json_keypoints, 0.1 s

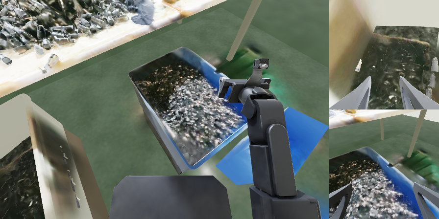R 557 -220 -7, 93 3 -38, 2 -100 -3, 99. L 219 716 -176, 36 44 -82, 77 -63 0, 45. Base. Camera 220 24 381, 50 0 -87, 0 -100 -1
{"right": {"points": [445.7, -222.7, 38.2, 555.9, -160.1, -5.4, 557.8, -279.3, -8.5]}, "left": {"points": [175.1, 663.2, -76.9, 243.6, 695.3, -175.5, 193.5, 736.3, -175.6]}, "base": [0.0, 0.0, 0.000]}

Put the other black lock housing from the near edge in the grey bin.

{"right": {"points": [445.7, -222.7, 38.2, 555.9, -159.9, -5.4, 557.8, -279.7, -8.5]}, "left": {"points": [189.4, 652.9, -58.2, 260.7, 682.2, -156.0, 211.5, 725.9, -156.6]}}
